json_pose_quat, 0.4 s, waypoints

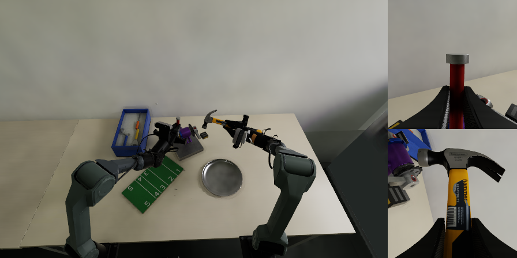R 481 -231 216, 68 72 -15, 50 -30 81, 25. L 485 3 209, 90 -41 -16, -41 -91 4, 13. Camera -111 -55 895, 64 -2 -77, -4 -100 0
{"right": {"position": [0.481, -0.231, 0.216], "rotation": [0.050, 0.477, 0.590, 0.649], "gripper": 0.025}, "left": {"position": [0.485, 0.003, 0.209], "rotation": [0.152, 0.746, -0.149, 0.631], "gripper": 0.013}}

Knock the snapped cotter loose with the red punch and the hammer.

{"right": {"position": [0.482, -0.232, 0.217], "rotation": [0.054, 0.480, 0.587, 0.650], "gripper": 0.000}, "left": {"position": [0.516, -0.043, 0.231], "rotation": [0.160, 0.671, -0.137, 0.711], "gripper": 0.000}}
